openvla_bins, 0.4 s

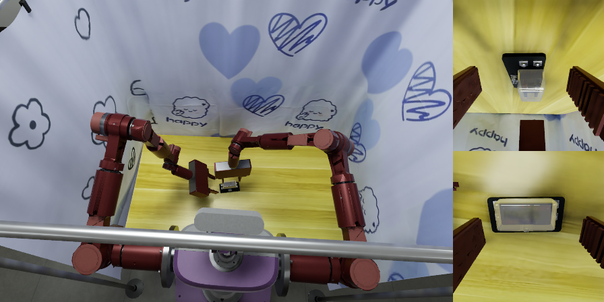R 23 140 1296, -3 50 87, 99 -10 9, 74. L -57 169 1314, 62 34 70, -10 -86 50, 69. Camera 1270, 2 -50 -86

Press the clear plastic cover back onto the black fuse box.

done
